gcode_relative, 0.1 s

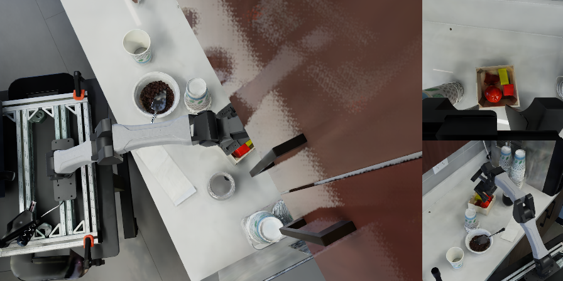R 523 24 114, 39 24 -89, 47 -88 -3, 63. Camera 444 -199 1246, 3 19 -98, 99 -12 1

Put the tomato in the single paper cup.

G91 G1 X-0.5 Y-0.2 Z0.0 A0.1 B0.1 C0.2 S64.2
